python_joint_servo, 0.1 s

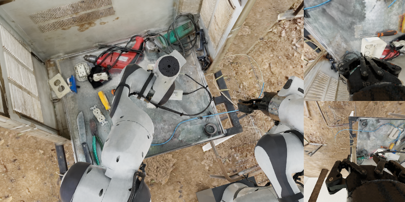R joints -4 -63 -7 -161 -2 126 -12, 345 -358 394, 45 1 -89, -3 100 0, 88. L joints -43 31 7 -100 10 146 -30, 599 -118 161, 30 -3 -95, 29 96 6, 3. Camera 178 42 1255, 28 -8 -96, -27 -96 0
right.servo_j([-0.078, -1.097, -0.114, -2.816, -0.034, 2.192, -0.204])
right.gripper.move(0.088)
left.servo_j([-0.752, 0.539, 0.119, -1.745, 0.167, 2.550, -0.517])
left.gripper.move(0.003)

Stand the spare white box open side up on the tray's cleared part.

left.servo_j([-0.812, 0.578, 0.097, -1.729, 0.180, 2.578, -0.568])
left.gripper.move(0.000)
